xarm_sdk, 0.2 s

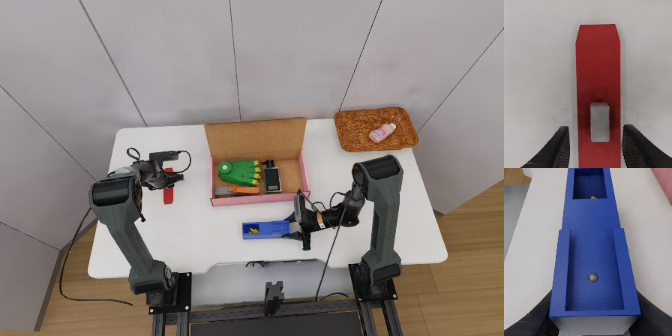R 172 -79 29, 1 83 -56, 100 -1 0, 45. L 365 347 32, 25 2 -97, 9 -100 0, 38. Camera -147 23 1051, 48 0 -88, -4 -100 -2
right.set_servo_cartesian([172.3, -79.2, 29.2, 179.7, -56.1, 89.7])
right.set_gripper_position(383)
left.set_servo_cartesian([365.5, 346.8, 32.2, 179.9, -14.6, 5.3])
left.set_gripper_position(327)

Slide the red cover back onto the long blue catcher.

right.set_servo_cartesian([172.3, -79.1, 29.2, 179.7, -56.1, 89.7])
right.set_gripper_position(0)
left.set_servo_cartesian([373.3, 345.9, 25.1, 179.7, -15.4, 5.3])
